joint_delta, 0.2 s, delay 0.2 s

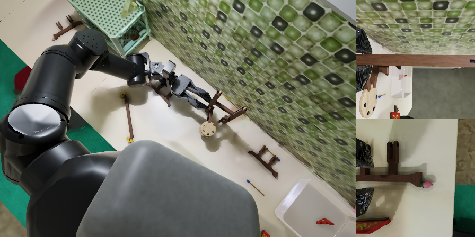R joints 124 -58 -65 -119 106 -14 -1, 90 -545 38, 26 1 -97, -5 100 -1, 29. L joints 132 132 73 -70 66 -56 -41, 368 58 118, 13 -99 0, -99 -13 0, 16. Camera 160 37 851, 11 10 -99, 67 -74 0

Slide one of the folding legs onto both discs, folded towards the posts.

R483453533535491518516499 L500500499501499502501484
